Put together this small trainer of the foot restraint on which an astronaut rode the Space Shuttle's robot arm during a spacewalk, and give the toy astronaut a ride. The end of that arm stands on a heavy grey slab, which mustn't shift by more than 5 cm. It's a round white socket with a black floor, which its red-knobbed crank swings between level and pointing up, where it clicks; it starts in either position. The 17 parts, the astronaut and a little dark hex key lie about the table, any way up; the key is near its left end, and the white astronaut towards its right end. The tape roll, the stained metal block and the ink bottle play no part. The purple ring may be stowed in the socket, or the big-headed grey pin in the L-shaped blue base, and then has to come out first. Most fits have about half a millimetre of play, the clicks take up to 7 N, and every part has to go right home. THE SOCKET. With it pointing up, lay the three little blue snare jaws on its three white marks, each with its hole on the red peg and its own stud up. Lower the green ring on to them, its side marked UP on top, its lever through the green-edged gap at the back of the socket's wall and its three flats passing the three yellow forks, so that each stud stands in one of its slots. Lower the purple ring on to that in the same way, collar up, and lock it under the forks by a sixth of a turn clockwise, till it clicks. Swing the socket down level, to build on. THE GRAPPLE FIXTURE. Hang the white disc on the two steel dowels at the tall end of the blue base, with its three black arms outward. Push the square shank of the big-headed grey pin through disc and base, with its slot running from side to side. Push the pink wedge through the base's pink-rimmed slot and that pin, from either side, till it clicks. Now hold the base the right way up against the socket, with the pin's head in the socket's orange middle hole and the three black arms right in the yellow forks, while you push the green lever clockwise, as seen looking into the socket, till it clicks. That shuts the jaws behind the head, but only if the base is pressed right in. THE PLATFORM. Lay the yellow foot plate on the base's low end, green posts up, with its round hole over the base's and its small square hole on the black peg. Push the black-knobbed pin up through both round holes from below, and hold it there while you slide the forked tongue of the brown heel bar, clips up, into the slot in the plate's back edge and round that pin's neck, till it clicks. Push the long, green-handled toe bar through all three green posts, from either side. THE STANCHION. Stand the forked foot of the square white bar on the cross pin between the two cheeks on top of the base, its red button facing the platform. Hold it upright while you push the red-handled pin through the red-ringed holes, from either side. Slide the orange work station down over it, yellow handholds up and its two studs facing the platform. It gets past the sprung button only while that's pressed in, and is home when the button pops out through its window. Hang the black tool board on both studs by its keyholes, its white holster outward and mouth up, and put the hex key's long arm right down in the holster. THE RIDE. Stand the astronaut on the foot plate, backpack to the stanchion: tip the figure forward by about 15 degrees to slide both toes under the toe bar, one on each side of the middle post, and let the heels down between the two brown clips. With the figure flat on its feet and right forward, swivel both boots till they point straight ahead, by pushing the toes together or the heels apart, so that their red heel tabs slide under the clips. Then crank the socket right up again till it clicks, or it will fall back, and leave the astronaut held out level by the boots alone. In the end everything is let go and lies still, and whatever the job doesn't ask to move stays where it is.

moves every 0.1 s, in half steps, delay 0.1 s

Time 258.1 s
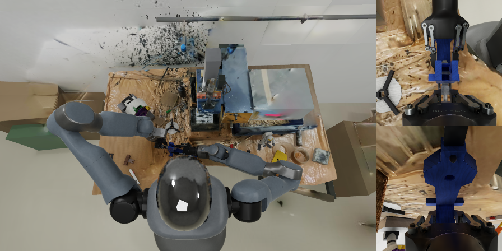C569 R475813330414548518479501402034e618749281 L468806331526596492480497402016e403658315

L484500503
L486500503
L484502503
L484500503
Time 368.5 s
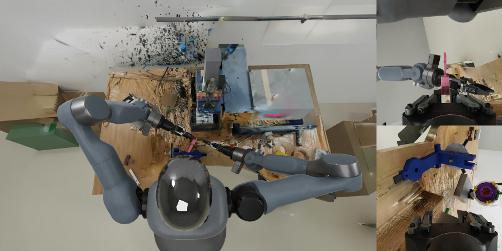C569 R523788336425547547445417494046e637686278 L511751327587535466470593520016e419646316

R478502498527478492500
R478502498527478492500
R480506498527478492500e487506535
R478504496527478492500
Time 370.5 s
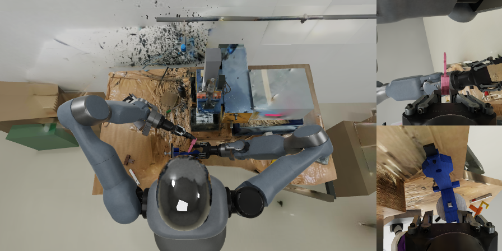C569 R501799324410543508485487402046e623694306 L511751327587535466470593520016e419646316

R479528492515480493500e482518523
R480522496508490495500e489524513
R482518497504496498500
R484514497504496498500
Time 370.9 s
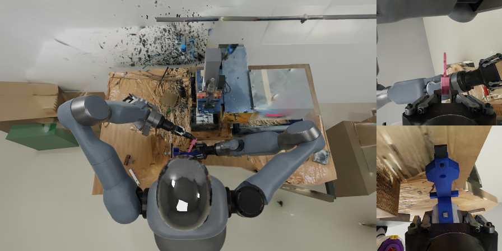C569 R496804322412547501497497400046e619696312 L511751327587535466470593520016e419646316

R488512497504496498500
R490508499
R490508499502496498500
R492510499
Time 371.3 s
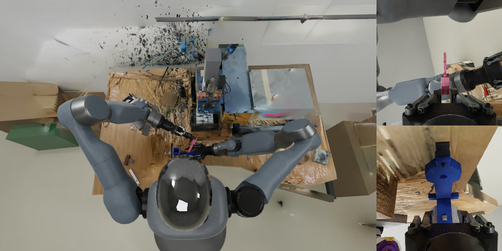C569 R494806322413549500499499400046e616698314 L511751327587535466470593520016e419646316

R490508499502496500500
R492508497
R494504500
hold
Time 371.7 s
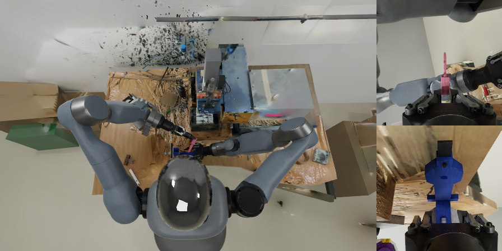C569 R493807321413549499501500400046e615698316 L511751327587535466470593520016e419646316

hold
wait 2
R524498500501498488500
R548496502502498476500
R535490505503500484500
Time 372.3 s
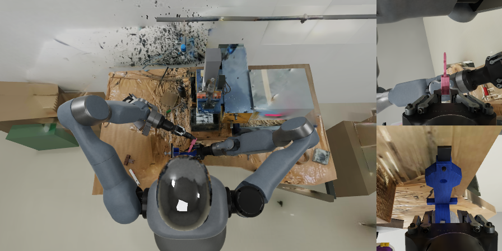C569 R496808322416554498502500400046e615696315 L511751327587535466470593520016e419646316

R526490498501500488500
R534496497499500484500
R532492502499500486500
R526492500501500490500
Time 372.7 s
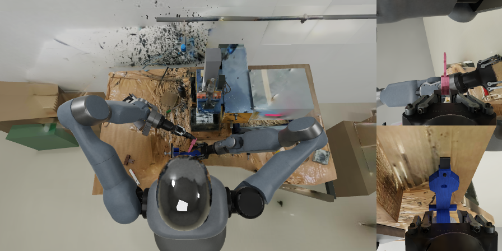C569 R504807322423564498503500400046e618688312 L511751327587535466470593520016e419646316

R518496499501500492500
R506502498
R498508498500500496500
R496512498
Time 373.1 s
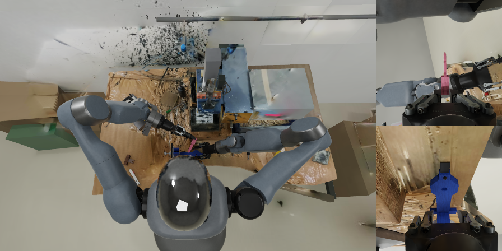C569 R506807322426567499502501400046e618686311 L511751327587535466470593520016e419646316

R496512498500500496500
R498512500500502494500
R496510498
R496508496
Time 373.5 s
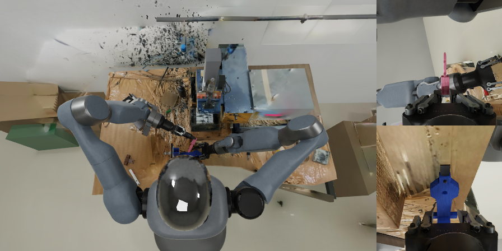C569 R505809322428570500502501400046e616687313 L511751327587535466470593520016e419646316

R498506496
hold
hold
hold
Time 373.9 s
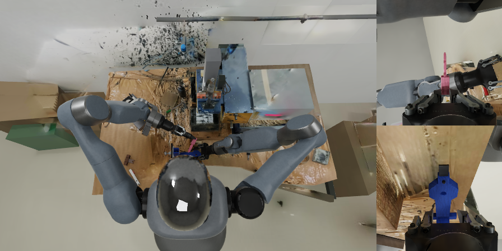C569 R504810322428570499502501400046e616688314 L511751327587535466470593520016e419646316

hold
R482496501499500510500
R466492501500500520500
R468496498500500520500
R482500499499500512500
R486500501501500508500
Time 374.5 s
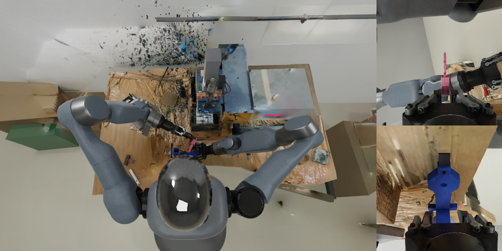C569 R498809322420560499502500400046e616692315 L511751327587535466470593520016e419646316

R482498501501500510500
R482498499499500510500
R488500501499500508500
R490498501501500508500
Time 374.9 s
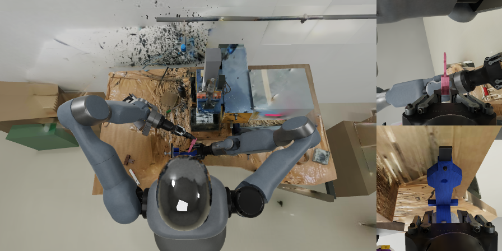C569 R495808322417555499502500400046e615695315 L511751327587535466470593520016e419646316

R490498499501500508500
R490498499500500506500
R488500499500500506500
R492500501
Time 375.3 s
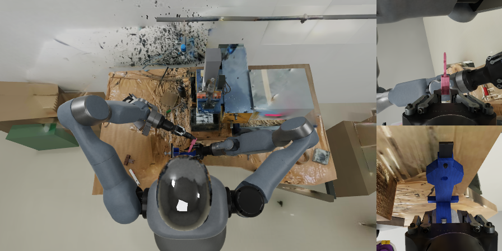C569 R493807322413550499502501400046e615698316 L511751327587535466470593520016e419646316

hold
hold
hold
hold
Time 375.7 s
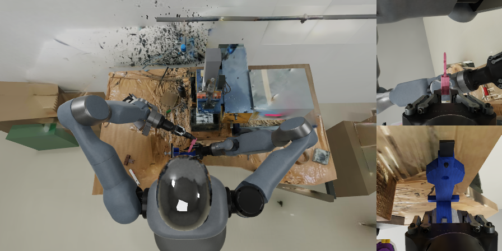C569 R492807322413550499502501400046e615700315 L511751327587535466470593520016e419646316

Re517516483
Re533534463
Re540542453
Re538546449
Re538550443
